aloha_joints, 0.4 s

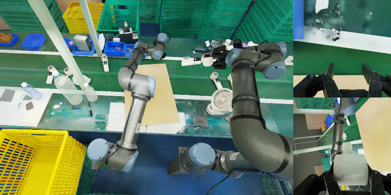R joints -105 -84 -98 -93 155 -4, 449 -289 456, 20 88 -43, -15 -41 -90, 55. L joints -104 -157 -34 -66 96 -23, 876 -56 32, 24 4 -97, 14 -99 0, 58. Camera -156 34 1023, 52 0 -85, 4 -100 3
[-1.814, -2.734, -0.592, -1.160, 1.668, -0.398, 0.67, -1.834, -1.466, -1.706, -1.631, 2.700, -0.064, 0.62]

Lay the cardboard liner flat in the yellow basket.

[-1.813, -2.738, -0.603, -1.146, 1.668, -0.398, 0.67, -1.834, -1.466, -1.706, -1.631, 2.700, -0.064, 0.16]
